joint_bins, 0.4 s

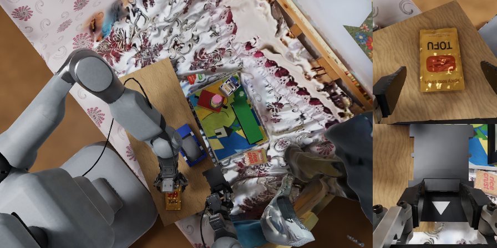R joints 24 4 -82 115 29 -19 -33, 401 -264 195, 34 37 -86, 93 -23 27, 40. L joints 152 79 -83 -95 -55 2 33, 246 -162 148, -39 -51 -77, -79 61 0, 82. Camera 438 -45 1390, 2 5 -100, 78 -63 -1

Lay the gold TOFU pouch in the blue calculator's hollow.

128 128 128 128 128 128 128 0 140 133 124 134 135 133 125 208
